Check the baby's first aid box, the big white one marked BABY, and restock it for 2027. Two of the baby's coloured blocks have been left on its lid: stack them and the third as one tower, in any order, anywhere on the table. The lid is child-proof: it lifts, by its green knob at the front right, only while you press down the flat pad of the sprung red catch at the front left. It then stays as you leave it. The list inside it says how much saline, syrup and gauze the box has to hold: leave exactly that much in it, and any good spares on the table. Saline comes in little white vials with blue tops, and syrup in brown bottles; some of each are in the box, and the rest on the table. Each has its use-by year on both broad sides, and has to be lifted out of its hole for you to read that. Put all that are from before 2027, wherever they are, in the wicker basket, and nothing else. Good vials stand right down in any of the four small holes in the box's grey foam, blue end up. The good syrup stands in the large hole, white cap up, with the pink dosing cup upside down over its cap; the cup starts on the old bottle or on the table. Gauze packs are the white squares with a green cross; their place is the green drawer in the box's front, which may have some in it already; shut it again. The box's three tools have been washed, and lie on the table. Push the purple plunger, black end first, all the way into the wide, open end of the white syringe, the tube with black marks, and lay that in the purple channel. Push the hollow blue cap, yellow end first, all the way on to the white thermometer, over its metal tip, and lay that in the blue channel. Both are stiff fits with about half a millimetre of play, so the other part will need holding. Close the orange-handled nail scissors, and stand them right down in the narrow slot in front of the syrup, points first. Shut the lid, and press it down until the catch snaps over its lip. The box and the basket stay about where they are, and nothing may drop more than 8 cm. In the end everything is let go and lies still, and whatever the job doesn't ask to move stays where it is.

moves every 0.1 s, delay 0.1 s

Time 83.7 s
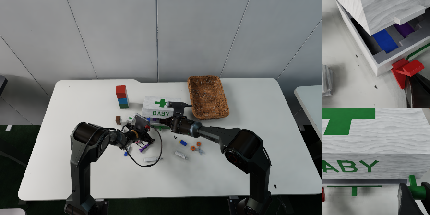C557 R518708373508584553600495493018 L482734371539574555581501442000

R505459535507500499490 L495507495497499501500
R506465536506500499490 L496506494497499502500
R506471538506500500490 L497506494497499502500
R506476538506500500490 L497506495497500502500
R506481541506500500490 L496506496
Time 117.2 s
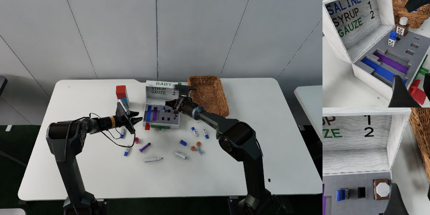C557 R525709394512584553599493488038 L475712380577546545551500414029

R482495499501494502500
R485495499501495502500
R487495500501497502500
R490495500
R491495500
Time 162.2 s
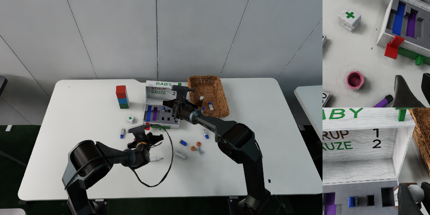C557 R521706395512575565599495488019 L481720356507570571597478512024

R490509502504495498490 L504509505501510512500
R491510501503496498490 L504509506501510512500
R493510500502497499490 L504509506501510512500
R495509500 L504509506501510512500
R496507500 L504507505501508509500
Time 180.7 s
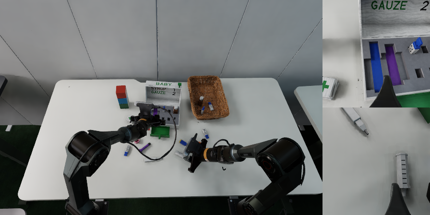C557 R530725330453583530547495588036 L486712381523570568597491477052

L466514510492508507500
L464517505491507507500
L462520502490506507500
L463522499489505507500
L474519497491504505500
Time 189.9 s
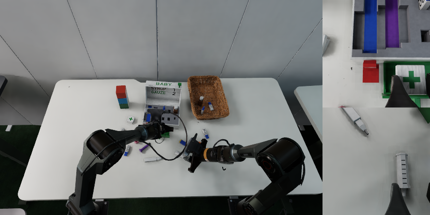C557 R530725330453583530547495588036 L492726369503587549600502492033

L498514499
L499513498
L499512498
L499512498
L499512498
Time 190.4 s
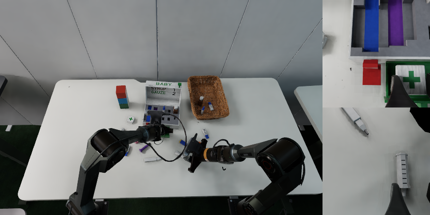C557 R530725330453583530547495588036 L492730370502587549600502492033

L499511498
L499510498
L498507498
L498505497
L498504497
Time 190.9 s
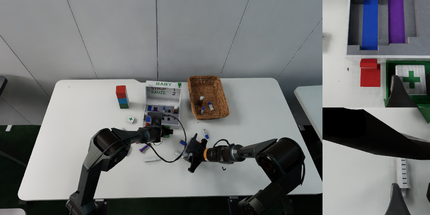C557 R530725330453583530547495588036 L492732370502587549600502492033

L498504497
L498504498
L498504498
L498503498
L499502499
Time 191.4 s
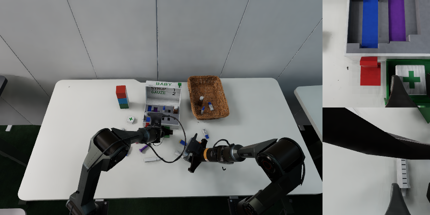C557 R530725330453583530547495588036 L492733369503587549600502491033

hold
hold
L500500500500499500514
L500499500500499500507
hold
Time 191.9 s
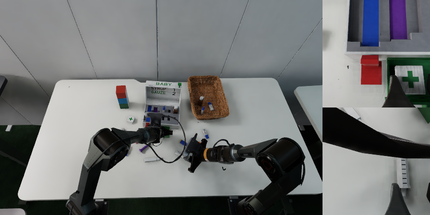C557 R530725330453583530547495588036 L492733369503587548600502491041

hold
hold
hold
hold
hold
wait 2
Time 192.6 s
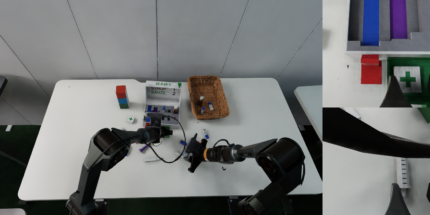C557 R530725330453583530547495588036 L492733369503588548600502492039

hold
L501496501
L501493501
L498485500
L495477499
L487469494499501502500
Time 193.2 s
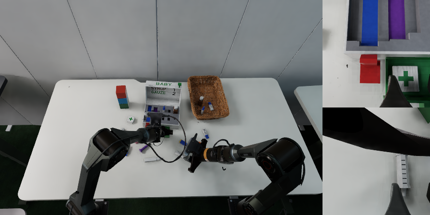C557 R530725330453583530547495588036 L492730369504588548600501491039

L478466489498501503500
L466473486495502505500
L458481486492503505500
L463490490493502505500
L462496495493504504513
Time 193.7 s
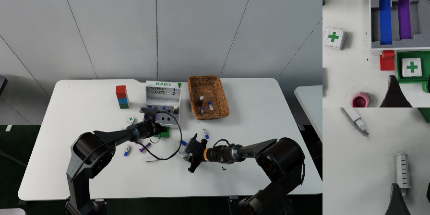C557 R530725330453583530547495588036 L482719365502590543599503488039

L459499499493505503513
L465499501494506502506
L466499508496506500500
L466500513497507498500
L471500513498507498500
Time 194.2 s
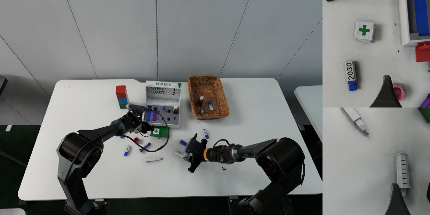C557 R530725330453583530547495588036 L468720367502594534598504481051

L474502519500506498500
L479503524502505498500
L482503527504505498500
L487506524504504498500
L491507521503503499500
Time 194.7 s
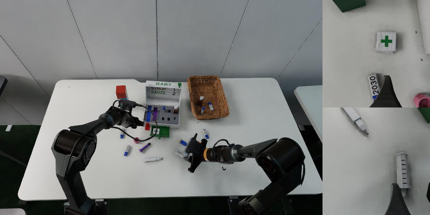C557 R530725330453583530547495588036 L458722375507594533597501475051

L494506518503502499500
L495505516503501499500
L495504514503501499500
L496502511
L496502510
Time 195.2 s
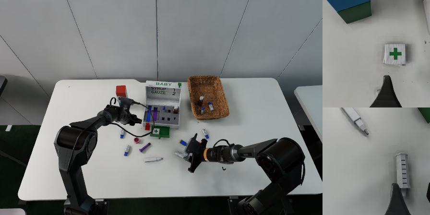C557 R530725330453583530547495588036 L457724380509593535596501473051

L497503511
L496504512
L496503510503500500500
L497501507
L498500505
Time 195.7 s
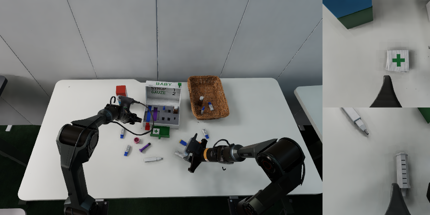C557 R530725330453583530547495588036 L457725382510593536596501472051

L497500503
L497501503
L497501502
L498501501
L498501501
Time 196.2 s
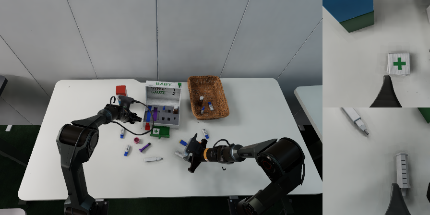C557 R530725330453583530547495588036 L457725383510592537596501472051

hold
hold
hold
hold
hold
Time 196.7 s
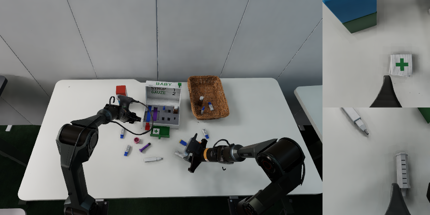C557 R530725330453583530547495588036 L456725384510592537596501472051

L501504501
L501508503
L502513506500499500500
L503515508
L503513510
L503506509
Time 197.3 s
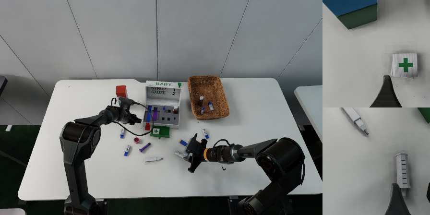C557 R530725330453583530547495588036 L456732384509593536596501473051

L504504508
L503503508
L504504508
L503504508
L503502507
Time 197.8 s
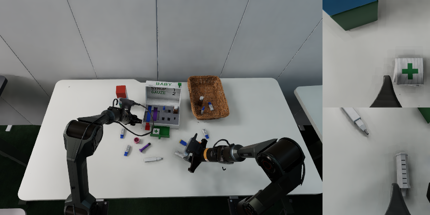C557 R530725330453583530547495588036 L456735386509593536596501473051

L503502507
L503502507
L503500506
L503498505
L503496505
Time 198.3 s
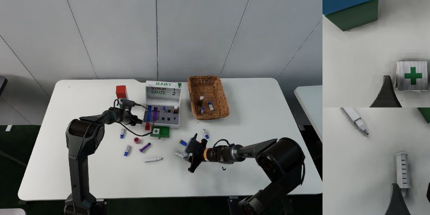C557 R530725330453583530547495588036 L457737386509593536596501473051

L503496505
L503496504
L503497504
L502497503501499499471
L502498502500499500471
L502499501500500500485
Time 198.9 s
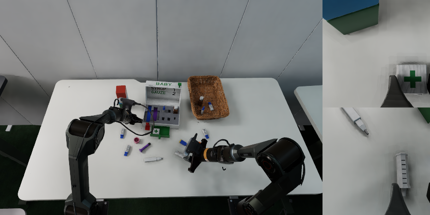C557 R530725330453583530547495588036 L457736387509592537597501474033

L501500500500500500491
L500501498499500500491
L500501498499500500491
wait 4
L500497499
L500494499
L502484499
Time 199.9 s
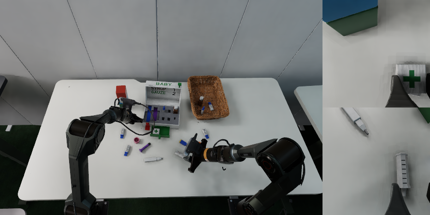C557 R530725330453583530547495588036 L457737387509593536597501474033

L505473500
L514460499499500499490
L520453496498499499490
L530456490497498500490
L537461485497497501490
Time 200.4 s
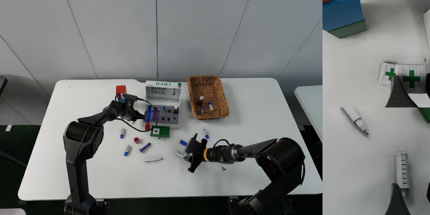C557 R530725330453583530547495588036 L463724385510594533597499474033

L540473483497496501490
L539481484498495501490
L534487486499495501490
L534490486500494501490
L535492486501494501490
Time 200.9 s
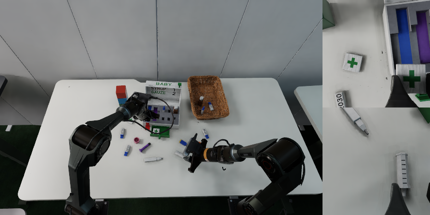C557 R530725330453583530547495588036 L480717378506595530598500479033

L534494486502494501490
L534502486503494501490
L531507487504493501490
L527509489504494501490
L521510493504495500490
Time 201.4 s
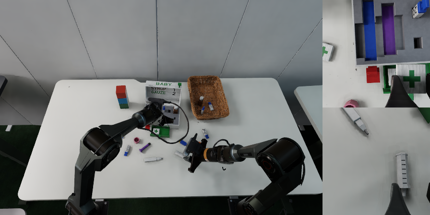C557 R530725330453583530547495588036 L495718371502594533599502487033

L515510496503496499490
L511509499503497499490
L510508500503498499490
L509506500503499499490
L507504501503500499490
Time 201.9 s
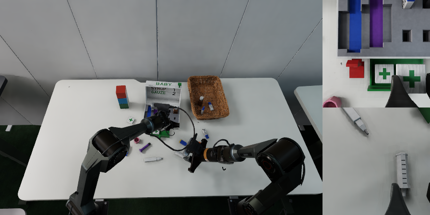C557 R530725330453583530547495588036 L499722369501593536600503491033

L506504501503500499490
L505506500
L505508499
L505508499
L503505499
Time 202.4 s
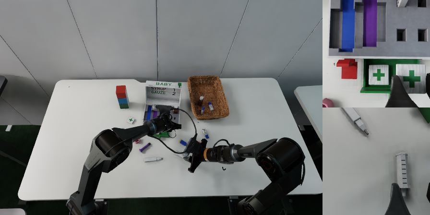C557 R530725330453583530547495588036 L501724368501593537600502492033

L502502500
hold
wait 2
L501504501
L501507500
L500512499
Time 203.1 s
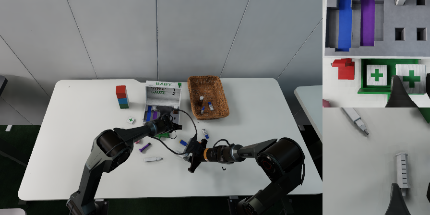C557 R530725330453583530547495588036 L502725369501592538600502491033

L500515499500500499490
L500514499
L500512500
L499510500
L499509501
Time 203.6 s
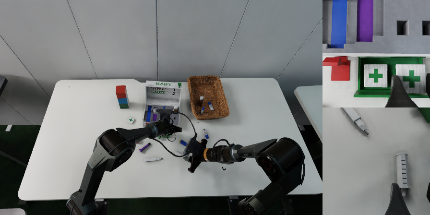C557 R530725330453583530547495588036 L502730368502592538600501491033

L499509501
L499509501
L499508501
L498505501
L498503501
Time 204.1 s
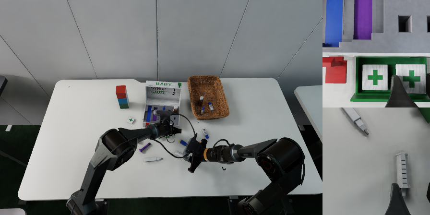C557 R530725330453583530547495588036 L502733368502592538600501491033

L498501501
L498501501
L498501500
L498501500
L498501501
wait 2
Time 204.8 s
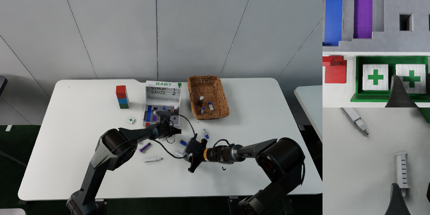C557 R530725330453583530547495588036 L502733368502592538600501491033

L499500501499500500514
L500500500499500500507
hold
hold
hold
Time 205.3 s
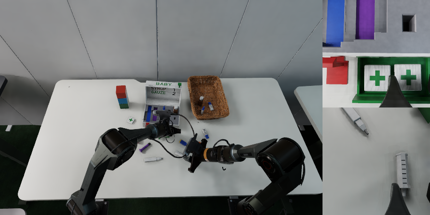C557 R530725330453583530547495588036 L502734368502593538600501492039

hold
hold
hold
hold
hold
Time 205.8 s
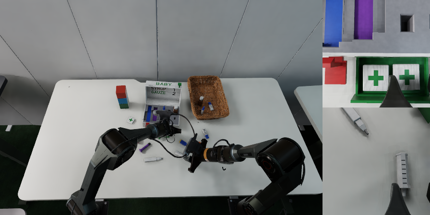C557 R530725330453583530547495588036 L502734368503593538600501491039

hold
L499496500
L500492500
L500485496500501500500
L500478492
L499476479499503497500
L498479465498505496500
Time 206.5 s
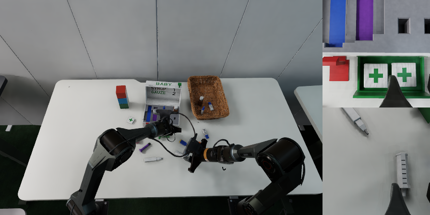C557 R530725330453583530547495588036 L502728366503593537600500491039

L498488470498505497500
L499494468498505495500
L499496464498505494500
L497498457497506493500
L500498469498504494500
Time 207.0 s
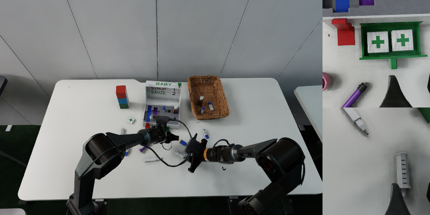C557 R530725330453583530547495588036 L499726352509594532599496484039

L501498469498504493500
L500499465498504492500
L499500459497505491500
L506501457496506489461
L513502457496506487461
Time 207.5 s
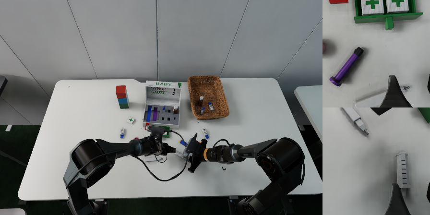C557 R530725330453583530547495588036 L497727337519595527597487480024

L516501462496506487477
L524499465498506484500
L531497468501505481500
L528496476502503483500
L522494485504501486500
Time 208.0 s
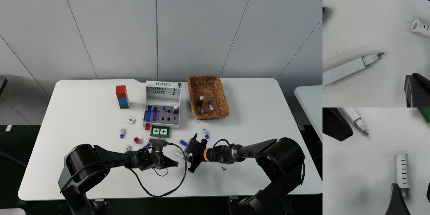C557 R530725330453583530547495588036 L506729323539590521591467474000

L513494494506499490500
L510494497511497490500
L498495505516493493500
L487496512520489497500
L473497518522488504500
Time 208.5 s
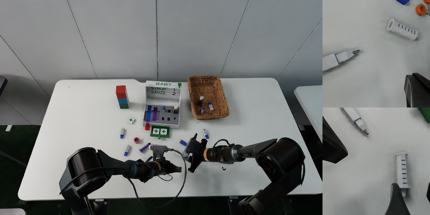C557 R530725330453583530547495588036 L509727322548580535587459474000

L463498520522487509500
L463499526520488513500
L467500532518488515500
L478502539515489516500
L488502543513490515500
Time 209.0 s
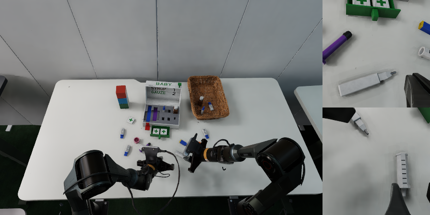C557 R530725330453583530547495588036 L497727332528575561596480481000

L494501540510492512500
L495504538508493510500
L496507533506494509500
L497508529505495508500
L497507524504496507500
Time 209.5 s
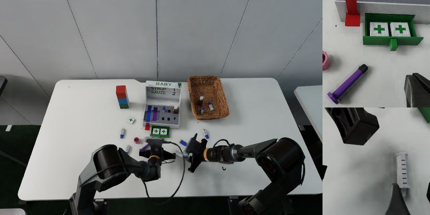C557 R530725330453583530547495588036 L497729346512572569599495488000

L496507519503497505500
L495507515503498504500
L495506512503498503500
L497504511503498503500
L498503510503499502500
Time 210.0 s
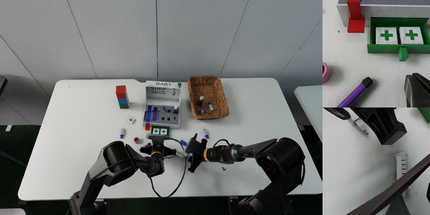C557 R530725330453583530547495588036 L496733351506572570600500491000

L498501508503499502500
L497503507
L498504506
L497502505
L498499505
